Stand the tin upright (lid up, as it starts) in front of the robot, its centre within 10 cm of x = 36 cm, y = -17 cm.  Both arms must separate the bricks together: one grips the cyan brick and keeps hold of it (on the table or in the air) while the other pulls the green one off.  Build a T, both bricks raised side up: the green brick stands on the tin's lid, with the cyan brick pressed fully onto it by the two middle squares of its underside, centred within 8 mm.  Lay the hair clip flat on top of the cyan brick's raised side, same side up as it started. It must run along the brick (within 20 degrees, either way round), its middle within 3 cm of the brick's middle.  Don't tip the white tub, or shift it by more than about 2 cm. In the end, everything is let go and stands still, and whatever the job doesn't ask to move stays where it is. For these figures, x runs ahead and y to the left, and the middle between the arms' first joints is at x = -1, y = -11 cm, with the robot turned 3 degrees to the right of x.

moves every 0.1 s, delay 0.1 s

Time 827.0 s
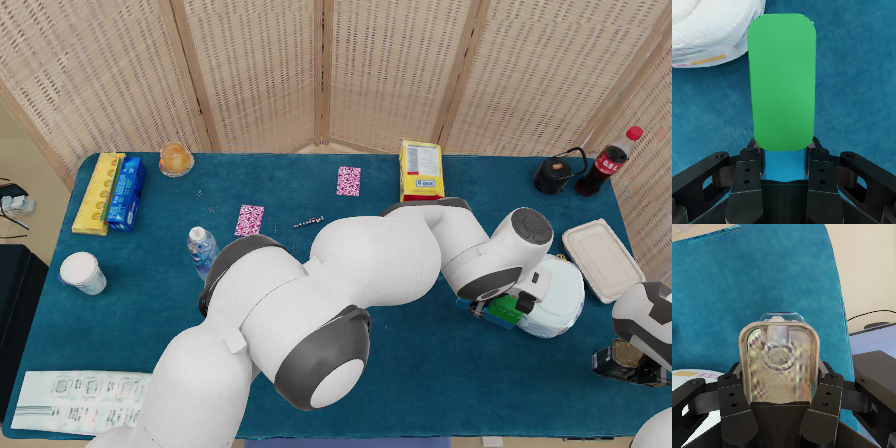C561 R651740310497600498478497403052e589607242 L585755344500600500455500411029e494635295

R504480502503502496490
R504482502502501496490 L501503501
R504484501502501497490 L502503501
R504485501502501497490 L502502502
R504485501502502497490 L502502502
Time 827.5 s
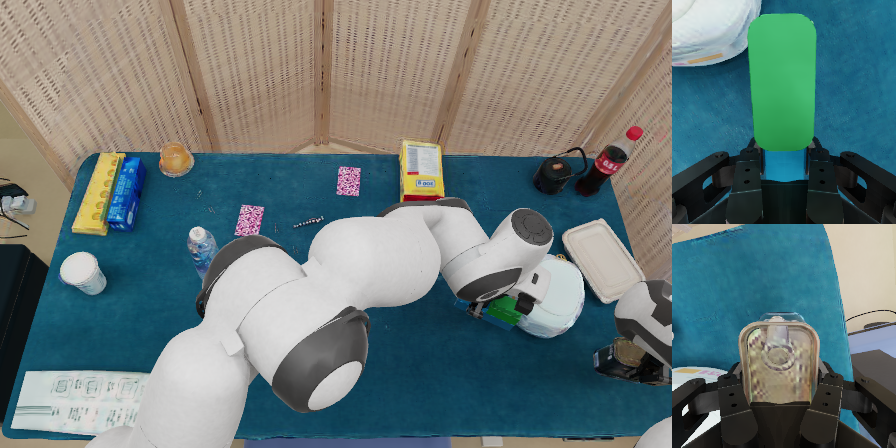C561 R651739310497600498478497403052e588607240 L585755344499600500455499411029e493634294

R504486501502502497490 L502502502
R502490501502501498490 L502502502
R500495500 L502502502
L502502502
R497503499 L503502502
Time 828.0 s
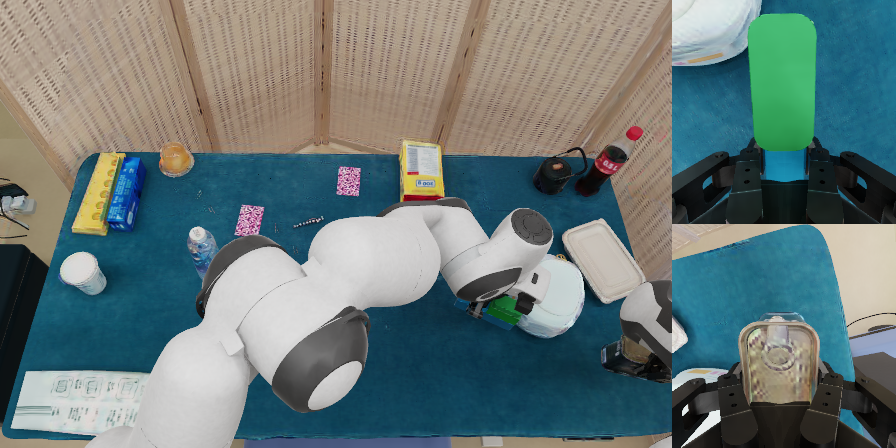C561 R653734311500600500476500403052e587607237 L585755344499600500455499411029e493634294

R497505499 L503502502
R498504499 L503501502
R499503500 L503501502
R501502501 L503500502
R501501501 L502500501
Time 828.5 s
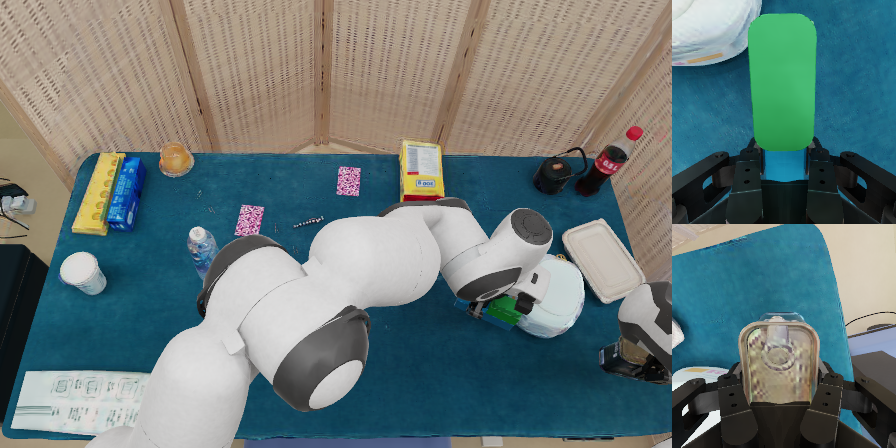C561 R652735310500600499476499403052e587607236 L585755344499600499455499411029e493635295

R502501502
R502501502
R502501502
R502501502
R502501502 L485500500501499500490
R502501501 L470500501501497500490
L462500501500496500490
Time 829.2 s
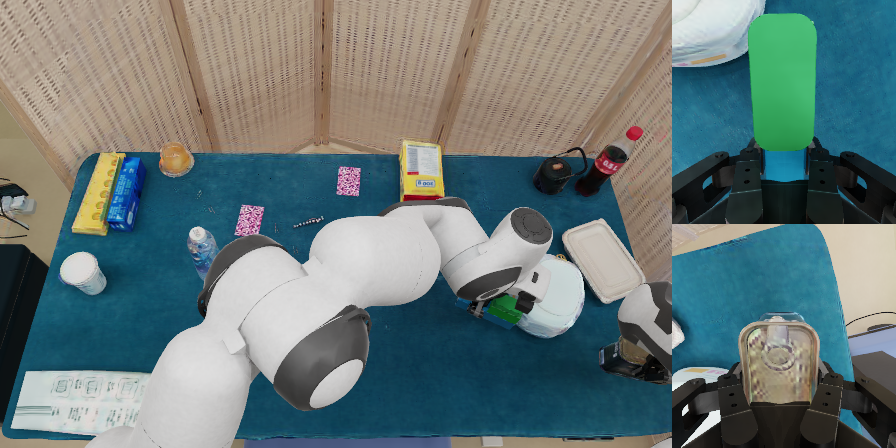C561 R652735310500600500476499403052e587607236 L585756344500600500455500411029e493635295

L450497500500494500490
L444493499500494501490
L448491496501495501490
L446490494501495501490
L444490493501495500490
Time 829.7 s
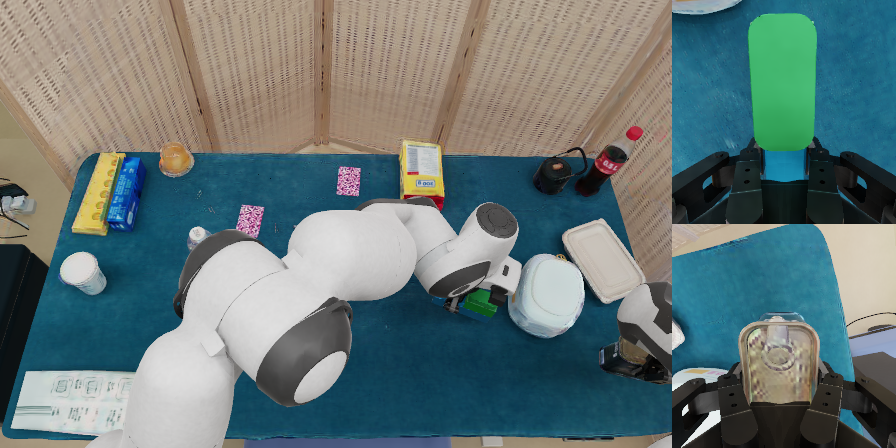C561 R652735310500600500476500403052e587607237 L572757347500600499462499408029e487631295

L451491492501496500490
R486499504 L452492493501497501490
R471499507500498500490 L454492493501497501490
R457499510 L455493493501497501490
R459499508 L463493493
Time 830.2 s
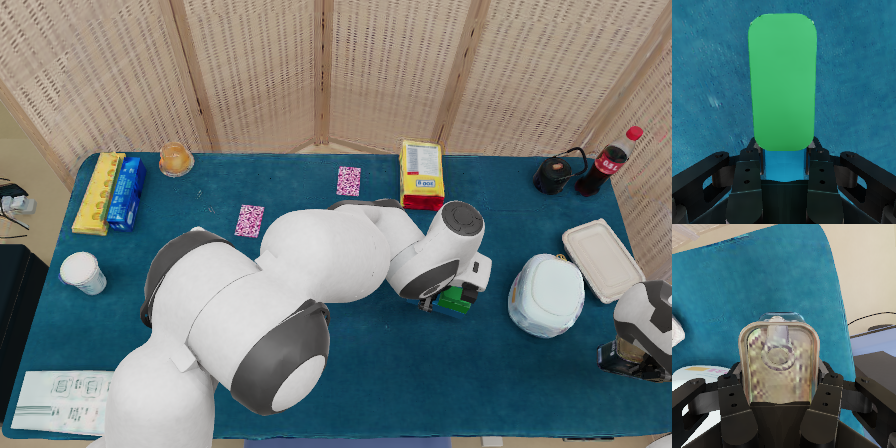C561 R650735312500600499477499403052e586607237 L558757348500600499467499406029e481625291

R455498506501498500490 L463493493501498500490
R454497505501497500490 L462493494501497500490
R449496505502497500490 L459493494500497500490
R458496503 L465493494
R457496504501498501490 L464493494501498500490
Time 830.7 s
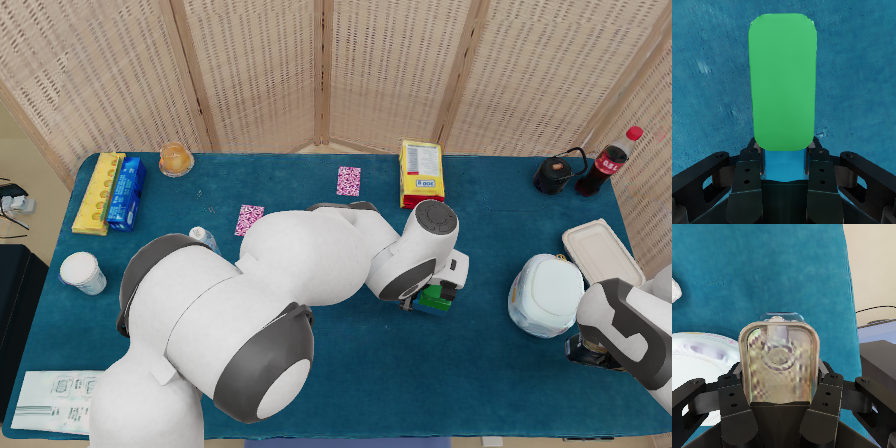C561 R635736316500600499481499402052e584607233 L548756348500600499471499404029e477622289

R455496504501498501490 L464494494501497500490
R450497505 L461494493501497501490
R458497503 L467494493
R455497503501499501490 L466494493501498501490
R453497503501498502490 L466494493501497500490
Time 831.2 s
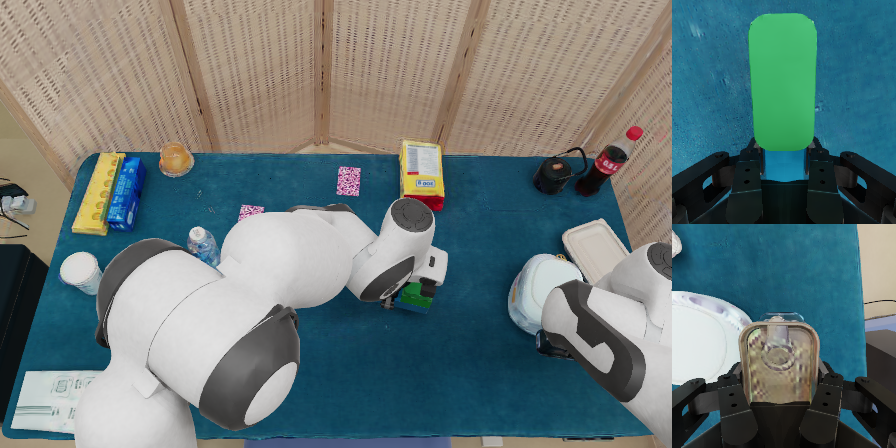C561 R622736320501600499484499401052e582608230 L539756349500600499475499403029e474619286

R448497504 L463494493501497500490
R457497502 L468494493
R456497502501499502490 L467494493501498500490
R455497503501499502490 L467494493500498500490
R450497504501498502490 L465494493500498500490
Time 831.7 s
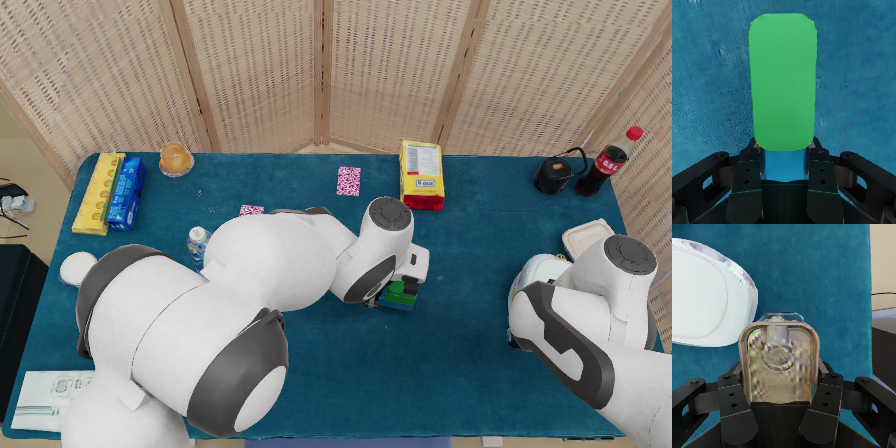C561 R607736323501600499487500401052e580608228 L530756349501600500479500402029e471617284

R459497502 L470494494
R457498502 L470494494501498501490
R456498503500499501490 L470495493501498501490
R451498504 L468495492501497501490
R460498502 L472495492
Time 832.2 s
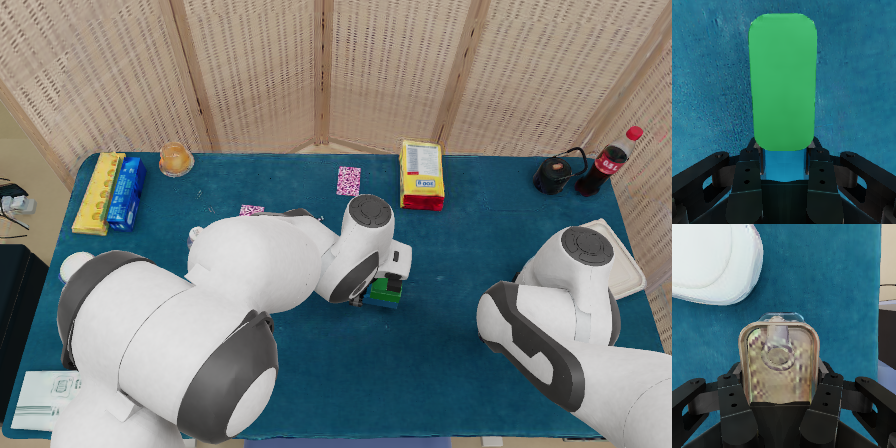C561 R593735326501600500490500400052e580608228 L522756350500600499482499402029e468616282

R459499503500499501490 L471495492
R458500504500499502490 L471495493501498500490
R453501507500498502490 L469495493
R462501506 L473495493
R461503508 L473495492501498500490
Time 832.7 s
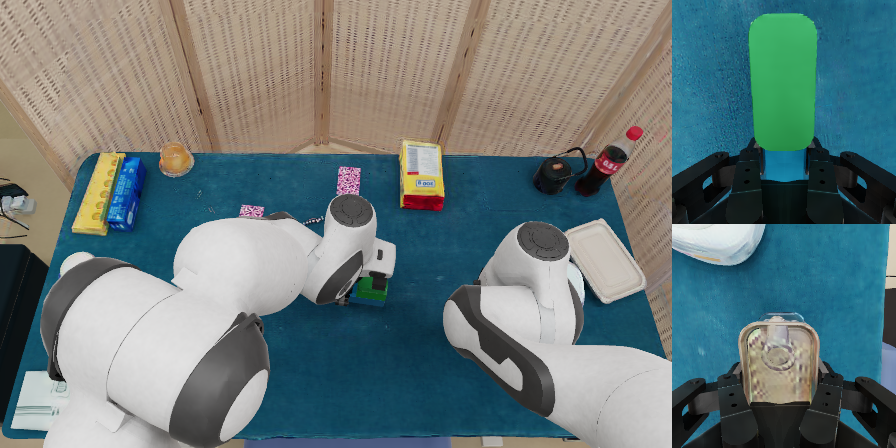C561 R578735328501600500494500400052e579608229 L515756351500600500485500401029e466614280

R459505510499499501490 L473495492
R453507512 L471495492500498500490
R461507510 L475495492
R460510510499499501490 L475495492501498501490
R460513510 L475495492
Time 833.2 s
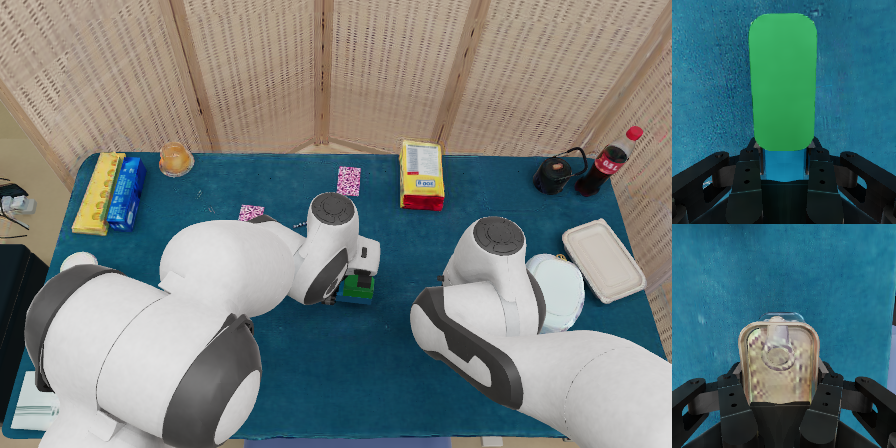C561 R564737331501600501496501400052e578607235 L508756351501600499488499401029e465613278

R455516511499499501490 L473495492501498501490
R463513509 L477495492
R462516509 L476495492
R461519510498500502490 L476496492500498500490
R457523510 L475496492
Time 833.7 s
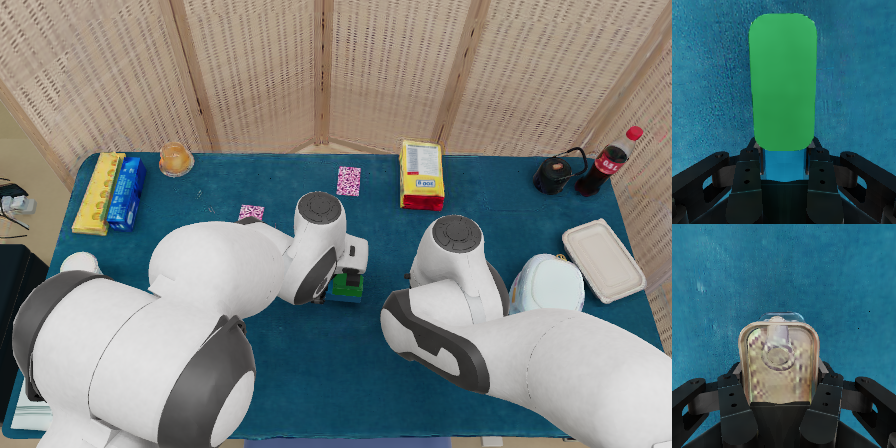C561 R551741334502600501499501400052e575607244 L502756351500600500490500400029e463613277

R465519508 L479496492
R464522508498500501490 L478496492501499500490
R462523509 L478496492
R459525510499500501490 L477496491501498500490
R462531509 L474495491
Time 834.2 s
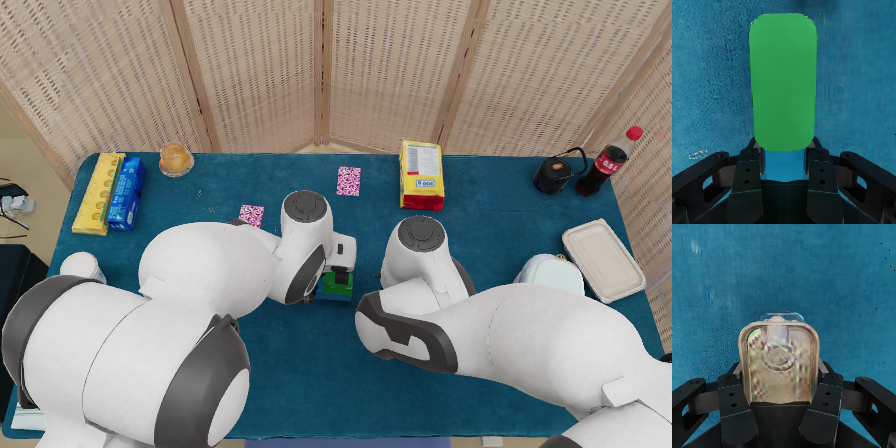C561 R539748337500600501500501400052e571608256 L497756352501600499492500400029e462612276

R467535508499499500490 L472495491501497500490
R478535506 L471495492
R486533504 L472495491501498501490
R493526503 L473496491500498501490
R496519502 L475496491
